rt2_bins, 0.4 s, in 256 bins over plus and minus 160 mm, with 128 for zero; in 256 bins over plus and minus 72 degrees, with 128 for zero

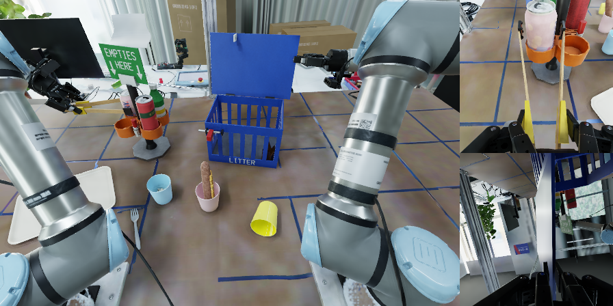R 675 -305 331, 15 99 2, -97 14 20, 13. L 661 510 184, -2 -68 -73, -100 3 0, 52. Camera -144 -25 651, 73 -3 -68, -6 -100 -2

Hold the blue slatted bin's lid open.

0 128 128 128 128 128 128 216 129 148 141 128 128 128 101
